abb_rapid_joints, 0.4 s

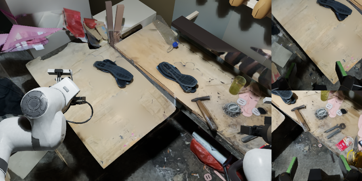R joints -4 -62 -6 -161 -4 125 -5, 346 -364 380, 44 -2 -90, 0 -100 2, 86. L joints 7 -50 -1 -160 1 139 1, 404 350 360, 48 7 -87, 12 -99 -1, 80. Camera -4 43 1206, 49 5 -87, 10 -99 0
T_ROB_R: MoveAbsJ [-4.1,-61.8,-6.2,-160.6,-3.5,125.2,-5.3], vmax, fine, tool0;
T_ROB_R: g_MoveTo 85.6;
T_ROB_L: MoveAbsJ [6.6,-50.1,-0.7,-160.0,1.0,139.0,0.9], vmax, fine, tool0;
T_ROB_L: g_MoveTo 80.2;

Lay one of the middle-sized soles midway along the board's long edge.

T_ROB_L: MoveAbsJ [11.9,-35.3,-9.4,-154.5,1.8,147.3,-11.5], vmax, fine, tool0;
T_ROB_L: g_MoveTo 80.7;
